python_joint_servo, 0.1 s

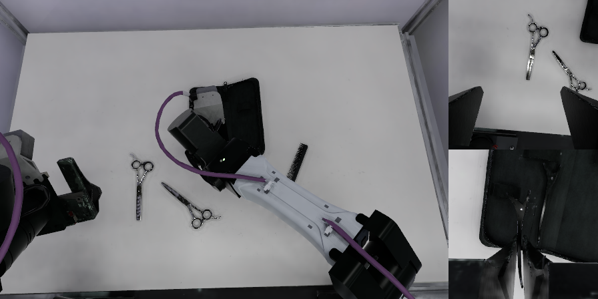R joints 46 121 93 -29 22 30, 379 31 68, 62 12 -77, 18 -98 0, 5. L joints -12 57 67 -60 -8 -23, 234 268 235, 65 1 -76, 18 -97 14, 87. Camera 152 0 761, 29 0 -96, -2 -100 0
right.servo_j([0.807, 2.116, 1.631, -0.511, 0.378, 0.524])
right.gripper.move(0.005)
left.servo_j([-0.213, 0.994, 1.176, -1.055, -0.138, -0.394])
left.gripper.move(0.087)

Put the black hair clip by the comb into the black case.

right.servo_j([0.784, 2.196, 1.730, -0.545, 0.399, 0.548])
right.gripper.move(0.000)
